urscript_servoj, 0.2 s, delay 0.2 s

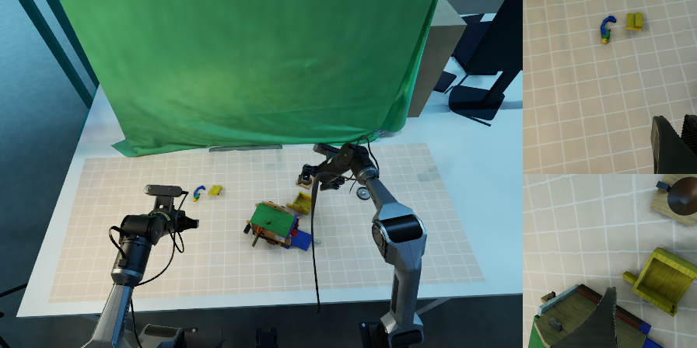R joints 10 121 -102 25 64 8, 457 -129 120, 16 41 -90, -8 -90 -43, 78. L joints -11 61 -62 -1 61 1, 277 260 253, 54 -7 -84, -14 -99 0, 15. Camera -112 33 1027, 56 0 -83, -2 -100 -2
servoj([0.1815, 2.1062, -1.7868, 0.4428, 1.1216, 0.1333]) # right
rq_move(55) # right
servoj([-0.1840, 1.0721, -1.0870, -0.0133, 1.0598, 0.0239]) # left
rq_move(216) # left

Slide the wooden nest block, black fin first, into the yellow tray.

servoj([0.1329, 2.1148, -1.7777, 0.5371, 1.0969, 0.4037]) # right
rq_move(54) # right
rq_move(215) # left
